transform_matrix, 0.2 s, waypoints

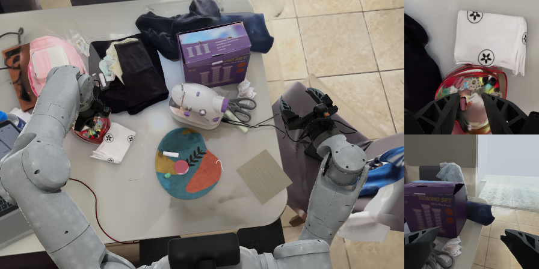R 463 -305 216, 93 27 -26, 27 -96 -3, 79. L 512 308 87, 1 3 -100, -91 42 0, 27. Camera 38 -6 1214, 32 -2 -95, -10 -99 -2
right matrix: 0.261 0.268 0.927 0.463 0.045 -0.963 0.266 -0.305 0.964 -0.028 -0.263 0.216; gripper: 0.079
left matrix: -0.423 -0.906 0.013 0.512 -0.906 0.423 0.027 0.308 -0.030 0.000 -1.000 0.087; gripper: 0.027

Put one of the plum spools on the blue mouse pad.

left matrix: -0.392 -0.920 0.007 0.526 -0.920 0.392 0.009 0.320 -0.011 -0.003 -1.000 0.085
